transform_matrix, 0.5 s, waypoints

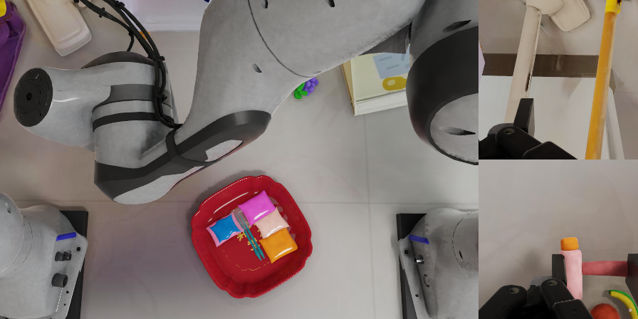R 184 147 56, 7 -27 -96, -97 -24 -1, 46. L 350 446 416, 51 0 -86, -2 100 -2, 89. Camera -13 -4 860, 21 1 -98, 1 -100 -1
right matrix: 0.228 -0.971 0.074 0.184 -0.931 -0.240 -0.274 0.147 0.284 -0.006 -0.959 0.056; gripper: 0.046
left matrix: -0.862 -0.022 0.506 0.350 -0.027 1.000 -0.003 0.446 -0.506 -0.016 -0.862 0.416; gripper: 0.089

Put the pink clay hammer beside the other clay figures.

right matrix: 0.242 -0.968 0.073 0.191 -0.925 -0.252 -0.285 0.148 0.295 0.002 -0.956 0.056; gripper: 0.006
